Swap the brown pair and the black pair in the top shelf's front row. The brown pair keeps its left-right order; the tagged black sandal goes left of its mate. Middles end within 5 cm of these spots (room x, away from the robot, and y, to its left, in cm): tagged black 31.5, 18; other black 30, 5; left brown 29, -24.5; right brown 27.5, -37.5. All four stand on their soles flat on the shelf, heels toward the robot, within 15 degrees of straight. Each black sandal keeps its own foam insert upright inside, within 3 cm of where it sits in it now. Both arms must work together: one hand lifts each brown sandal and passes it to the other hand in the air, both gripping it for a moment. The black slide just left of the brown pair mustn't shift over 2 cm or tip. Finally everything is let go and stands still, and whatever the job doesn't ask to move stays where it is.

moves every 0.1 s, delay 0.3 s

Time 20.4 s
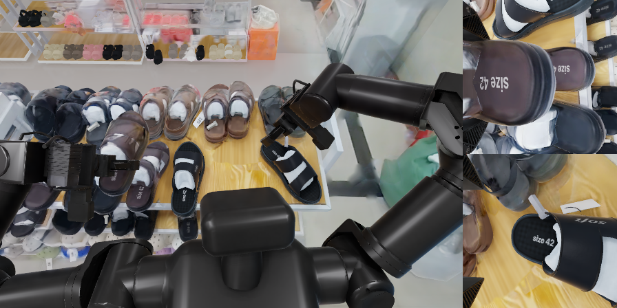C560 R536684375475592530435507424103e598587305 L418670341505586550400500509089e372641258

R524501467492508496500e510499488
R517500473493506498500e508499490
R512500480495504499500e506500492
R508500489498502499500e504500495
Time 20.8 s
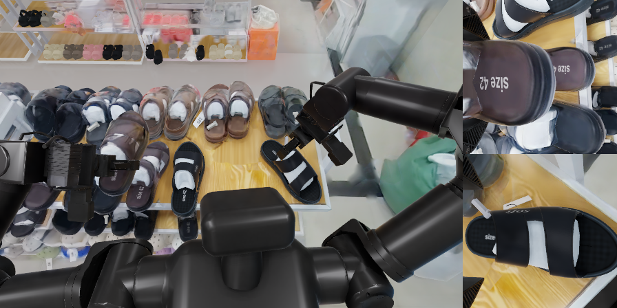C560 R550686360487597519423502436103e603586300 L418670341505586550400500509089e372641258

R503500495e502500497
R501499499
hold
hold
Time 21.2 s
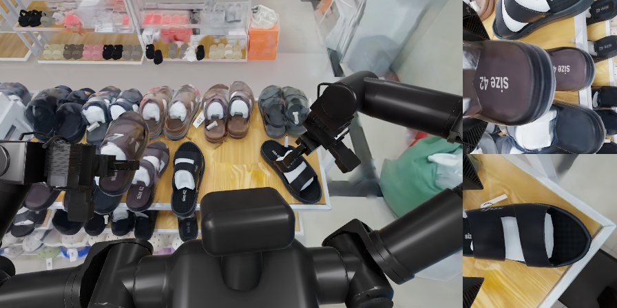C560 R554686353489598514420500440103e605586297 L418670341505586550400500509089e372641258

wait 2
R500505501
R499512502
R499516501
R499517500
R499516501
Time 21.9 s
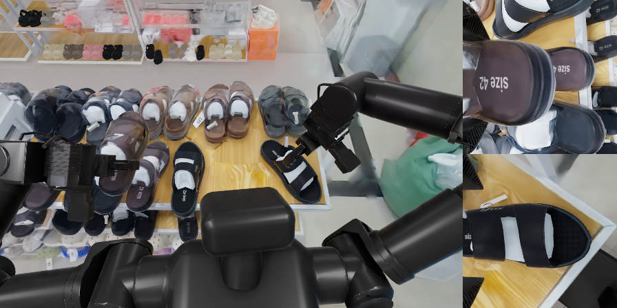C560 R554687353489598515420500440103e605586297 L418670341505586550400500509089e372641258

R500517500
R500517500
R500515500
R499513501
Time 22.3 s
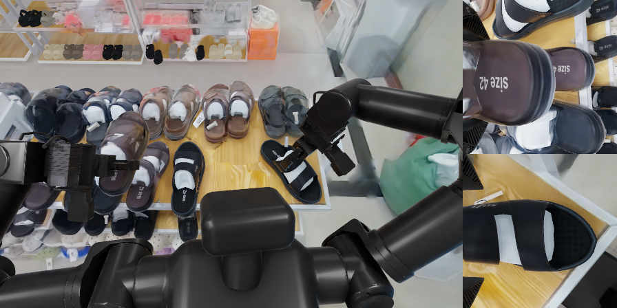C560 R554693354489598515420500440103e605588300 L418670341505586550400500509089e372641258

R499513501
R500510500
R500508499
R500504500500500499480
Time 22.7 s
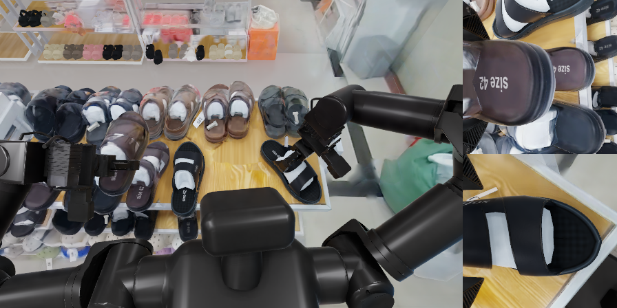C560 R553698355489598515420500440103e605590302 L418670341505586550400500509089e372641258

R501502499500500499480
R500500499500500500482
R501500499500500500490
R501499499500500500468
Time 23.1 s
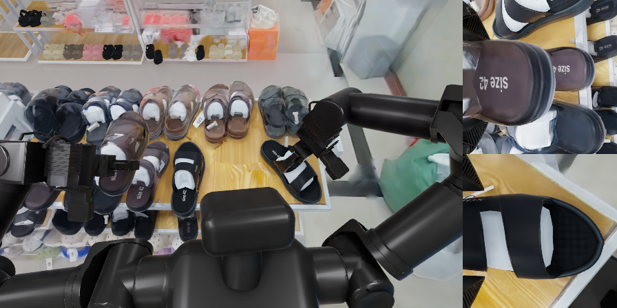C560 R553700355489598514420500440097e605591303 L418670341505586550400500509089e372641258

R501498499500500500468
R500495500499500500468
R500492500
R499487502
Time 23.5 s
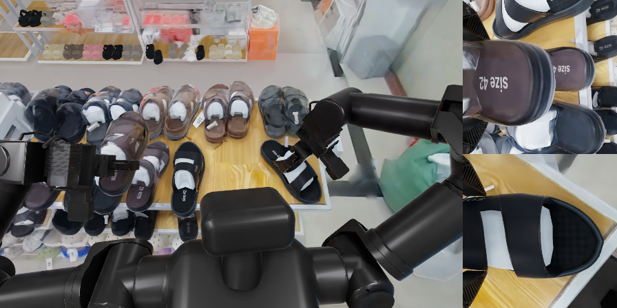C560 R553700355489598514420500440092e605591303 L418670341505586550400500509089e372641258

R498484502
R498483503
R498483502
R498484502
